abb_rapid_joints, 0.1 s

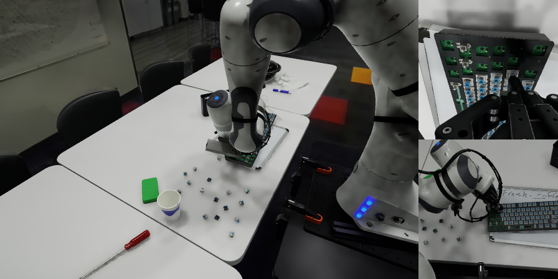R joints 33 49 -38 -136 -10 175 99, 453 -155 55, -2 -46 -89, 100 7 -6, 2. Camera 154 567 689, 41 -68 -60, -87 -50 -2
MoveAbsJ [33.1,49.0,-37.7,-136.5,-10.3,174.8,99.2], vmax, fine, tool0;
g_MoveTo 2.1;

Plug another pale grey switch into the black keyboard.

MoveAbsJ [29.9,47.1,-36.2,-139.9,-11.0,180.0,97.8], vmax, fine, tool0;
g_MoveTo 0.2;
